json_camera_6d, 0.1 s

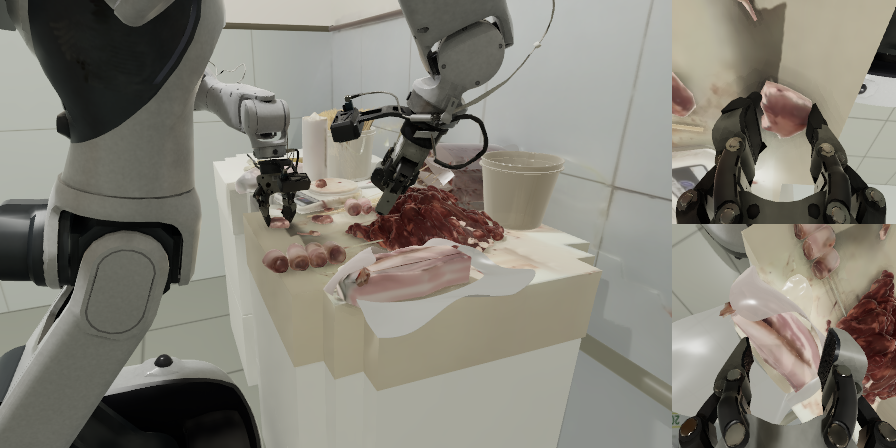R 74 -41 670, -39 74 55, 14 -54 83, 67. L -141 -9 1022, 10 98 17, -88 17 -44, 39. Camera 355, 0 -94 -34
{"right": {"position": [0.074, -0.041, 0.670], "rotation": [-0.912, -0.398, -0.102, 0.142, -0.539, 0.830], "gripper": 0.067}, "left": {"position": [-0.141, -0.009, 1.022], "rotation": [0.456, 0.107, -0.884, -0.885, 0.166, -0.436], "gripper": 0.039}}

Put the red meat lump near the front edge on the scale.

{"right": {"position": [0.074, -0.040, 0.670], "rotation": [-0.912, -0.397, -0.102, 0.143, -0.540, 0.830], "gripper": 0.068}, "left": {"position": [-0.140, -0.010, 1.020], "rotation": [0.455, 0.099, -0.885, -0.884, 0.167, -0.436], "gripper": 0.000}}
